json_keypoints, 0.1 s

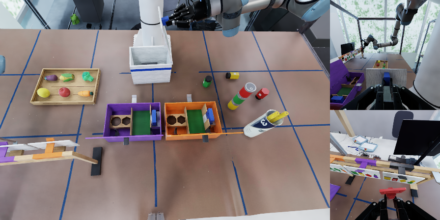R 649 -618 249, 58 10 -81, 22 -97 4, 20. L 209 75 353, 2 -94 -34, -100 -2 0, 19. Camera 850 -8 793, -43 7 -90, 7 100 5
{"right": {"points": [579.1, -630.8, 345.5, 644.7, -598.9, 248.1, 653.6, -638.0, 249.6]}, "left": {"points": [206.5, 187.8, 394.5, 189.3, 74.6, 353.5, 228.3, 75.5, 353.4]}}

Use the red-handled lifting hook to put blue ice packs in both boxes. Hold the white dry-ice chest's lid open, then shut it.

{"right": {"points": [558.9, -743.1, 325.1, 631.7, -731.1, 230.0, 632.6, -751.6, 230.3]}, "left": {"points": [206.4, 187.7, 394.5, 198.7, 74.7, 353.6, 218.7, 75.1, 353.6]}}
